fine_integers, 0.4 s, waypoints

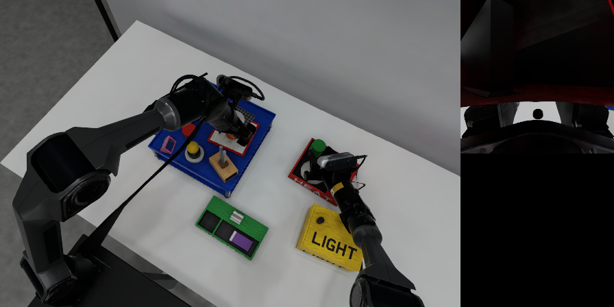R 594 -49 50, 69 63 -36, -67 74 1, 49. L 479 188 166, 33 -2 -94, 7 100 0, 97. Camera 167 1 835, 34 20 -92, 52 -86 0
59361,-4946,4975,-7070,18439,4914,4871,47880,18837,16611,939,28031,-194,9700

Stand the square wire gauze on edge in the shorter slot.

58455,-6164,6862,-6952,18270,4928,4818,48095,19014,16674,936,27933,-192,9760
